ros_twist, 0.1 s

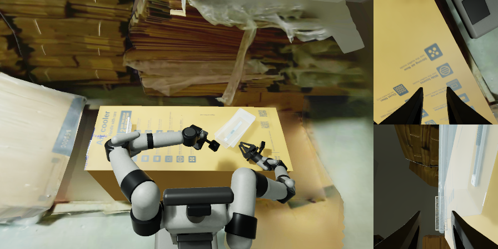R 459 -318 76, 73 68 1, 1 1 -100, 33. L 374 -45 222, 3 -6 -100, -86 51 -6, 26. Camera -155 47 1221, 55 -3 -83, -2 -100 2

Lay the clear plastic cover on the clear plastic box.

right_twist: {linear: {x: -0.053, y: -0.025, z: 0.083}, angular: {x: 0.06, y: -0.02, z: 0.02}}
right_gripper: {position: 0.033}
left_twist: {linear: {x: 0.000, y: 0.000, z: 0.000}, angular: {x: 0.00, y: 0.00, z: 0.00}}
left_gripper: {position: 0.027}
